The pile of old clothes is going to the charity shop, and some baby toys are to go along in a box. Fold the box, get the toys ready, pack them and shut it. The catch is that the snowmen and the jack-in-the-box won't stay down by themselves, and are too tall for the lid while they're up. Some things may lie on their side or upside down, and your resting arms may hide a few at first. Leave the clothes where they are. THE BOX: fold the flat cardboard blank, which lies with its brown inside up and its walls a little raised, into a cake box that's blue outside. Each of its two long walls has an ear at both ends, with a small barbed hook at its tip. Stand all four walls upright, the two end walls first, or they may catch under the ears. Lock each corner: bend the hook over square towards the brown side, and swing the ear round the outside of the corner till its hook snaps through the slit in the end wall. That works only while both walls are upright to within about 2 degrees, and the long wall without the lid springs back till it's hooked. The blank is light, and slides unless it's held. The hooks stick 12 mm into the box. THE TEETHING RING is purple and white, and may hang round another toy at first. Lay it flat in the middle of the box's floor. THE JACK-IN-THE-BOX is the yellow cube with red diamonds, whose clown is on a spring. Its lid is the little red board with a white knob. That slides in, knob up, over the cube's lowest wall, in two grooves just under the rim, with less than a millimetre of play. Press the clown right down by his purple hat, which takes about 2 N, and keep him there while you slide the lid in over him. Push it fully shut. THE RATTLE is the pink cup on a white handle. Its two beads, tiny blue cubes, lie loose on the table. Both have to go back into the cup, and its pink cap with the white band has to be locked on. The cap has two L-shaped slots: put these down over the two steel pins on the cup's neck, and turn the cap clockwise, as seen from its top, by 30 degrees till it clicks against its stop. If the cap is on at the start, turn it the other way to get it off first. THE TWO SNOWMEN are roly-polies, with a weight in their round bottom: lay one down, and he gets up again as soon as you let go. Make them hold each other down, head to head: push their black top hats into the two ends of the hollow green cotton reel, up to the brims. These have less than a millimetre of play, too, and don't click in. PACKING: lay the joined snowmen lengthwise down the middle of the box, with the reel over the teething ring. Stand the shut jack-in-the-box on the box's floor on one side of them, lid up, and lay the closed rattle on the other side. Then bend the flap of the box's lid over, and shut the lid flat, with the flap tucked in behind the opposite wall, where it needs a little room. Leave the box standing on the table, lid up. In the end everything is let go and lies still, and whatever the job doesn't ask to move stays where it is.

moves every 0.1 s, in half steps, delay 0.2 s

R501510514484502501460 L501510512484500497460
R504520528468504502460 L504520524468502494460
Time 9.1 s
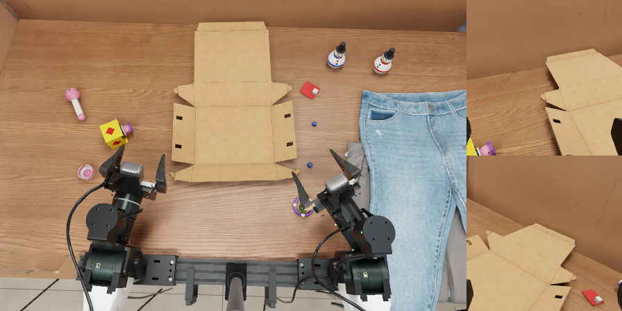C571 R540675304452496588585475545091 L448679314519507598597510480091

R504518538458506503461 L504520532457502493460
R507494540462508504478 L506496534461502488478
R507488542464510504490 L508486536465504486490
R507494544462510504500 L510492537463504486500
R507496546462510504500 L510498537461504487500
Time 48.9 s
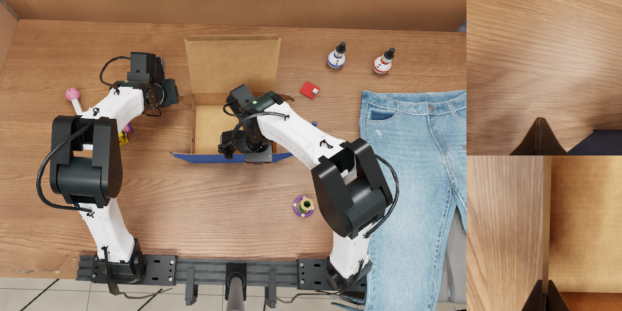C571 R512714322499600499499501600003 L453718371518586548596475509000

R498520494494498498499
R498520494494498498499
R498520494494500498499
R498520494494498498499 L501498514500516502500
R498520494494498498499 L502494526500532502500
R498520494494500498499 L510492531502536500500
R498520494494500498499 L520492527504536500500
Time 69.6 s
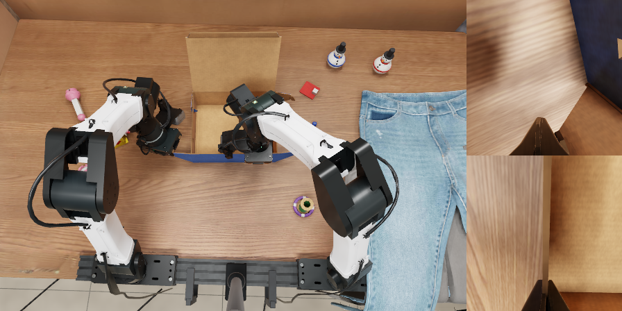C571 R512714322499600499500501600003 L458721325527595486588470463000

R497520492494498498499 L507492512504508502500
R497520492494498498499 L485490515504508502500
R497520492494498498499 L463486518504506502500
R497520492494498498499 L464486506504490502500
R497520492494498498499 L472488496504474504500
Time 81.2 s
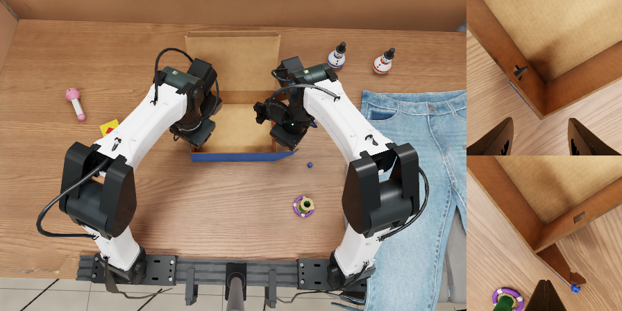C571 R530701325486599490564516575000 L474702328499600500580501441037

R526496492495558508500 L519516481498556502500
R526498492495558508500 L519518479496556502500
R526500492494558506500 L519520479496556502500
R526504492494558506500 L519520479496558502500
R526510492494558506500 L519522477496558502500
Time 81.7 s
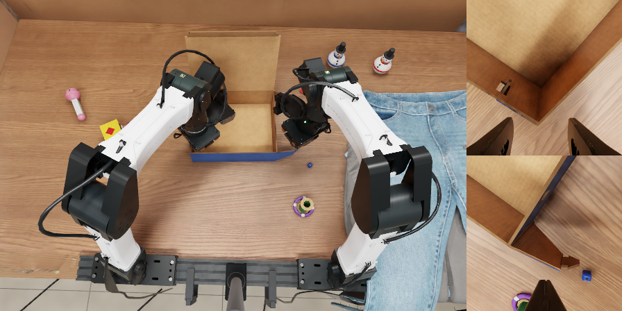C571 R537703326479597492585522548000 L477702327500600501557501418037

R528512492495558508500 L519524477496558504500
R527516490495558508500 L518524475496558504500
R525520490495558508500 L516526475494558504500
R515512489494542506500 L514526475494556504500
R505500488496526504500 L515526477494556504500
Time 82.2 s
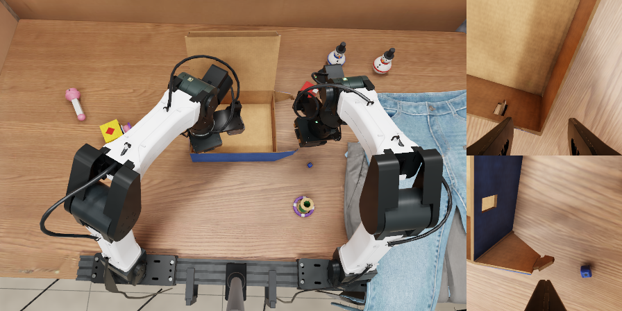C571 R543708327473596497595527515000 L481702325500600502526502403037

R499492490500514502500 L513550477494542504500
R499494490502508500500 L507568480494528504500
R499494492502506500500 L501572478492514507500
R499492492 L496566476490508507500
R500492494 L499556478492506505500
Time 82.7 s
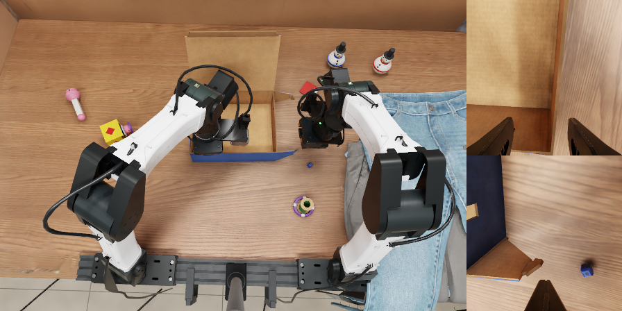C571 R544709326472596497596528505000 L483708325501600503504503400037

R500496496 L499552478492506505500
L499548478492504505500
L499538478492504505500
L499530478494504504500
L499524478494504504500
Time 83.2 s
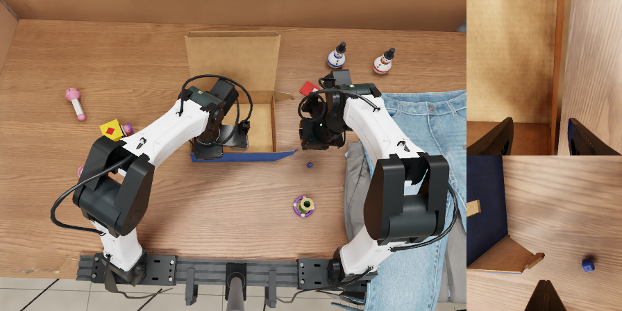C571 R544708325472596498596528503000 L483713325501600502503502400037

L499524478494504504500
L499522478494504504500
L499522478494504504500
L499518484494502502500
L499512492498500502469
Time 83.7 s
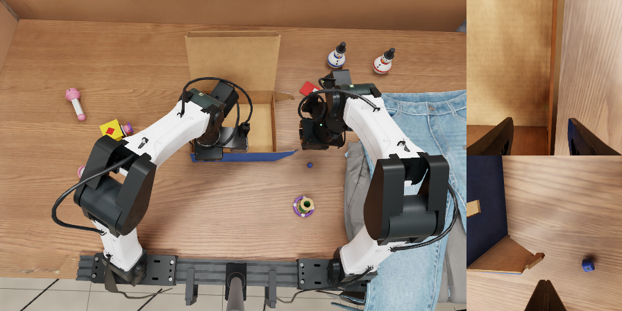C571 R544708325472596498596528503000 L483715324500600501502501400037

L500506496498500500469
L500502498500500500488
hold
hold
hold
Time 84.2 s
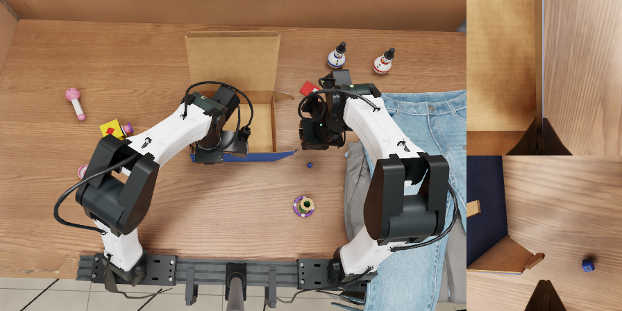C571 R544708325472596498596528503000 L483716322499600500501500400002

L498500502496500500496
L498500506492500501500
L501504508492500501500
L503510508
L502514502
L500518502
L500518498494500500499
L500518498494500500499
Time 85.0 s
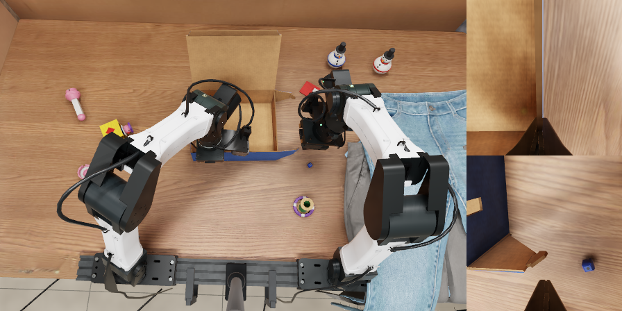C571 R544708325472596498596528503000 L484716323499600499501499400002

L498518498494500500499
L498518498494500500499
L500518498494500500499
L500518498494500500499
L498518498494500500499
L498518498494500500499
L498518498494500500499
L500518498494500500499
L500518498494500500499
L498518498494500500499
L498518498494500500499
R500520502 L500518498494500500499
R502540506 L500518498494500500499
R502556504 L498518498494500500499
R502568502494496500500 L498518498494500500499
R504554496492498501500 L500518498494500500499
R503534492492498501500 L500518498494500500499
R502516494494498500500 L498518498494500500499
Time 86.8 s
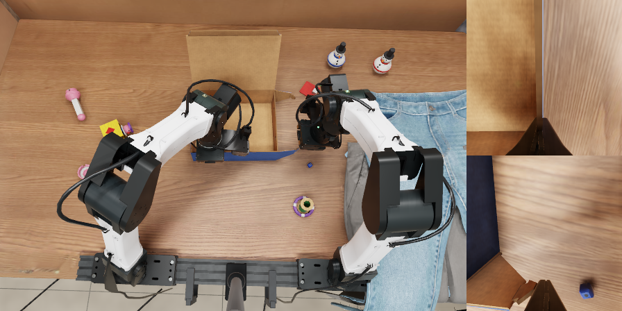C571 R544715328472596501596528504000 L484716323499600499501499400002

R502512498 L498518498494500500499
R502512498 L500518498494500500499
R502512498 L500518498494500500499
R494510500496486500500 L498518498494500500499
R488504505498474500500 L498518498494500500499
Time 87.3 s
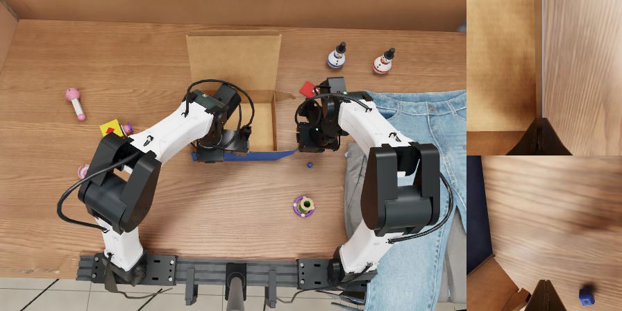C571 R544717327472596499596528504000 L484716323499600499501499400002

R481498513502466500500 L498518498494500500499
R477490524506462502500 L500518498494500500499
R471488520508458501500 L500518498494500500499
R471492514506454502500 L500518498494500500499
R470492506506452500500 L498518498494500500499
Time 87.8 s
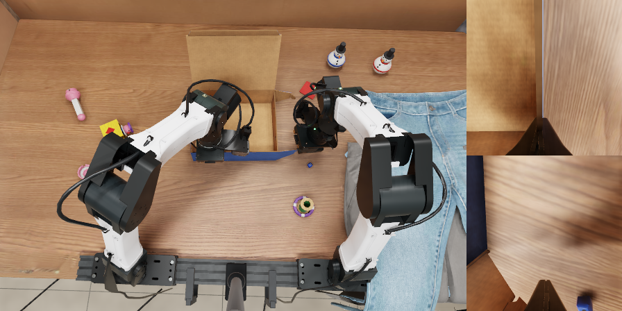C571 R542719327472596492594529519000 L484716323499600499501499400002

R472494506506452500500 L498518498494500500499
R480492507506466500500 L498518498494500500499
R489494511506478500500 L500518498494500500499
R491492511504488500500 L500518498494500500499
R491492509504492500500 L498518498494500500499
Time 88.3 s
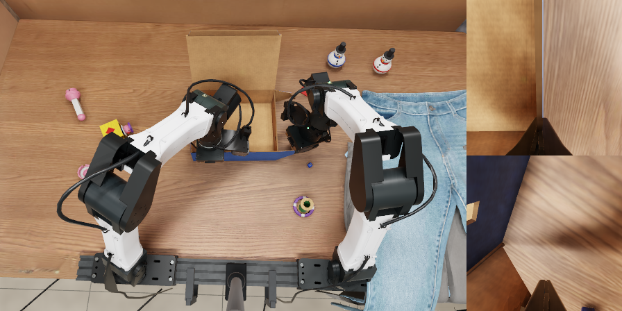C571 R539719327474596487587530539000 L484716323499600499501499400002

R513490513504494500500 L498518498494500500499
R533488516504494500500 L500518498494500500499
R532486506504510498500 L500518498494500500499
R528488494502526498500 L498518498494500500499
R515486479502540498500 L498518498494500500499
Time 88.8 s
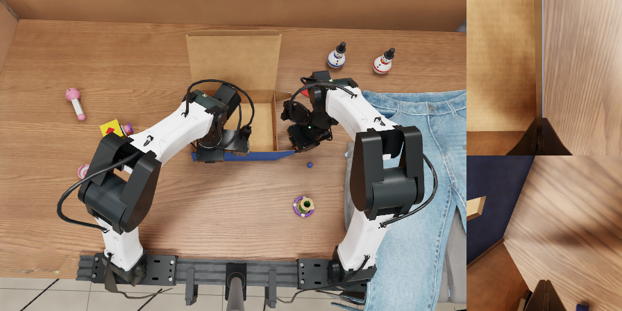C571 R541718327473595486585530542000 L484716323499600499501499400002

R510480469502550498500 L498518498494500500499
R506472470502556498500 L500518498494500500499
R504472470502560500500 L500518498494500500499
R496478474500554500500 L498518498494500500499
R488480477498548502500 L498518498494500500499
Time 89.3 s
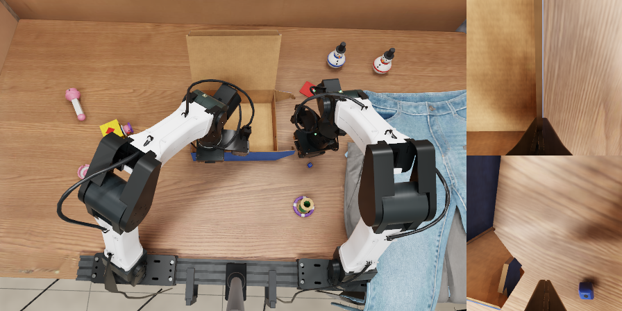C571 R543717322473596494594528521000 L484716323499600499501499400002

R471486486500534502500 L500518498494500500499
R457488491500522502500 L500518498494500500499
R456488503500512502500 L498518498494500500499
R467488512500510502500 L498518498494500500499
R482488533502510502500 L500518498494500500499
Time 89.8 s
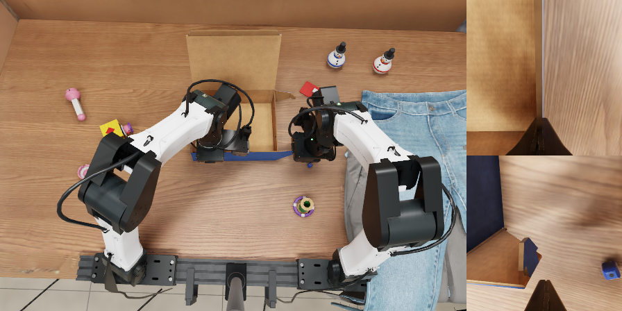C571 R538716319473596498596527504000 L484716323499600499501499400002

R489488551502508502500 L500518498494500500499
R486492555 L498518498494500500499
R482494555 L498518498494500500499
R471492550 L500518498494500500499
R461492545 L500518498494500500499
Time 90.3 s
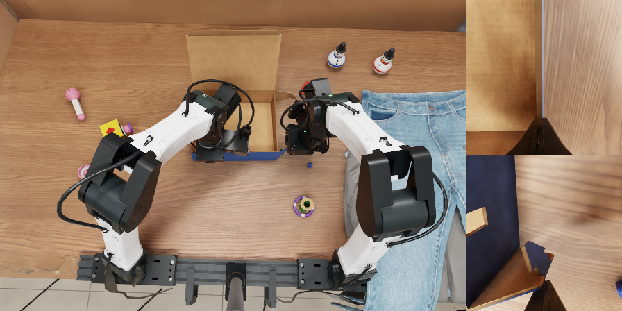C571 R536716327473596498596527501000 L484716323499600499501499400002

R468492528 L500518498494500500499
R479492515 L498518498494500500499
R499470510502504496500 L498518498494500500499
R509450509501502490500 L498518498494500500499
R505436514507502478540 L500518498494500500499
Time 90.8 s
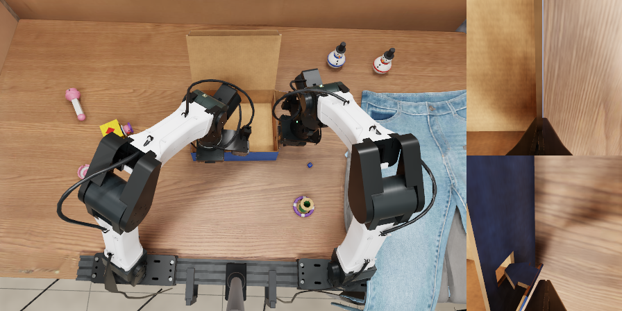C571 R533715331473596497596527501000 L484716323499600499501499400002

R499432516510502465540 L500518498494500500499
R485448513512502465530 L498518498494500500499
R481464513514504467509 L498518498494500500499
R488486507510508469500 L498518498494500500499
R492498507508508471500 L500518498494500500499
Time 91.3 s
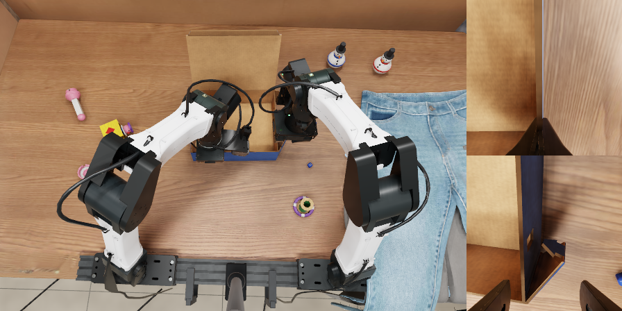C571 R530707330488599496599512504048 L484716323499600499501499400002

R499508510507508480500 L500518498494500500499
R505516510505508486500 L498518498494500500499
R507518510505508490500 L498518498494500500499
R505518508505506492500 L498518498494500500499
R506522500501504492500 L500518498494500500499
